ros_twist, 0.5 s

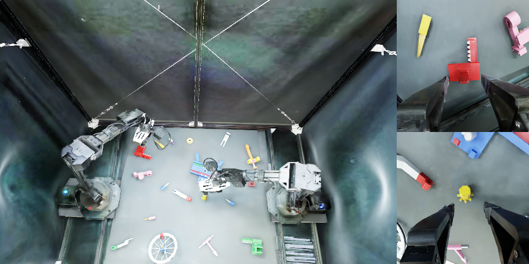R 34 -69 64, -13 26 -96, 23 -93 -29, 36. L 279 261 102, -25 1 -97, -92 31 24, 44. Camera -202 5 1269, 43 -2 -90, 2 -100 3

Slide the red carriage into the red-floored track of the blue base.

right_twist: {linear: {x: 0.000, y: 0.000, z: 0.000}, angular: {x: 0.00, y: 0.00, z: 0.00}}
right_gripper: {position: 0.037}
left_twist: {linear: {x: 0.005, y: 0.026, z: -0.032}, angular: {x: 0.09, y: 0.03, z: -0.03}}
left_gripper: {position: 0.044}
